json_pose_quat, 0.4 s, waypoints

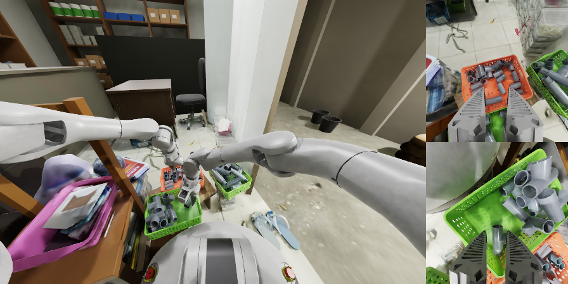R 459 171 70, 7 19 -98, 28 94 20, 55. L 608 236 188, 38 1 -93, 4 -100 0, 65. Base. Camera 40 23 758, 84 0 -55, 0 -100 0
{"right": {"position": [0.459, 0.171, 0.070], "rotation": [0.018, 0.146, 0.984, 0.101], "gripper": 0.055}, "left": {"position": [0.608, 0.236, 0.188], "rotation": [0.002, -0.981, -0.021, -0.191], "gripper": 0.065}, "base": [0.000, 0.000, 0.000]}

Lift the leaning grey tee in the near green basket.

{"right": {"position": [0.460, 0.183, 0.117], "rotation": [0.078, 0.178, 0.964, 0.181], "gripper": 0.066}, "left": {"gripper": 0.066}}
